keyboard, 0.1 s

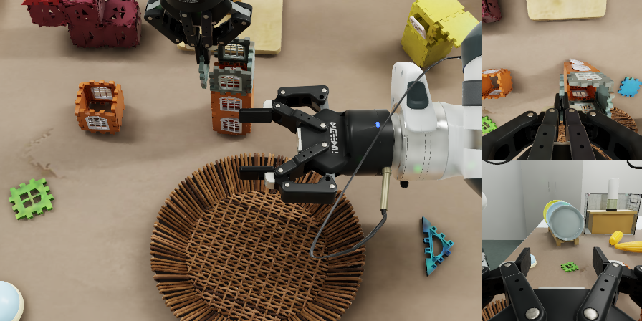R 2 680 420, -100 0 -1, -1 0 100, 72. L -49 717 579, 3 100 0, 99 -3 -10, 6. Camera 867, 0 86 51, 100 0 0

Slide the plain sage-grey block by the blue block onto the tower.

L> x6
